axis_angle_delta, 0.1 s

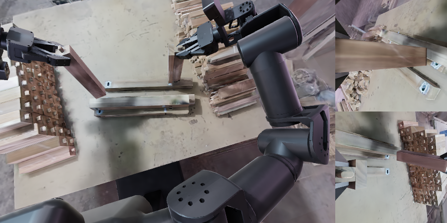R 457 -342 282, 19 79 -59, 97 -24 0, 22. L 511 29 321, -11 -77 -63, 95 11 -29, 45. Camera 149 -201 725, 24 -8 -97, -27 -96 1

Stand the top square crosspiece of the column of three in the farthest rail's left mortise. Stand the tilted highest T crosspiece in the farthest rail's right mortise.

right position: 0.0 0.0 0.0; gripper: 0.0
left position: 0.8 -1.0 -0.9; rotation: 0.08 -0.67 -0.74 7.5; gripper: 0.0
